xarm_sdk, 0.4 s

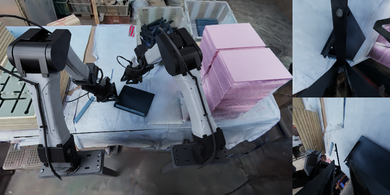R 424 58 115, 1 71 -70, 0 -70 -71, 36. L 332 112 85, 7 -56 -82, 20 -80 56, 18. Camera -72 -4 768, 50 -7 -86, -7 -100 4
right.set_servo_cartesian([424.4, 58.4, 114.8, -134.8, -0.6, -0.4])
right.set_gripper_position(311)
left.set_servo_cartesian([331.9, 112.2, 85.4, 145.6, 3.0, 11.8])
left.set_gripper_position(153)

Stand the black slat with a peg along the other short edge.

right.set_servo_cartesian([424.5, 58.3, 114.8, -134.8, -0.7, -0.5])
right.set_gripper_position(309)
left.set_servo_cartesian([358.2, 101.4, 95.1, 137.3, 0.0, 2.9])
left.set_gripper_position(0)
